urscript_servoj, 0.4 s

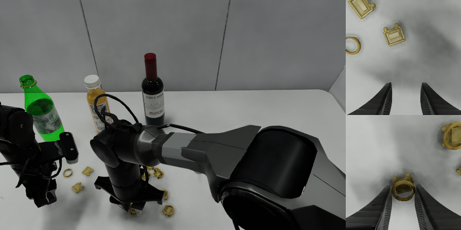R joints 57 134 -99 0 64 69, 255 60 27, -2 -2 -100, -26 -96 2, 24. L joints -12 101 -49 1 42 48, 276 250 50, -2 1 -100, -87 -49 1, 30. Camera -8 -31 561, 72 1 -69, 1 -100 0
servoj([0.9916, 2.3422, -1.7303, 0.0058, 1.1087, 1.2124]) # right
rq_move(195) # right
servoj([-0.2040, 1.7555, -0.8620, 0.0204, 0.7353, 0.8434]) # left
rq_move(178) # left

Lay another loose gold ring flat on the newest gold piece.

servoj([0.9903, 2.3458, -1.6953, 0.0065, 1.0588, 1.2100]) # right
rq_move(208) # right
rq_move(179) # left
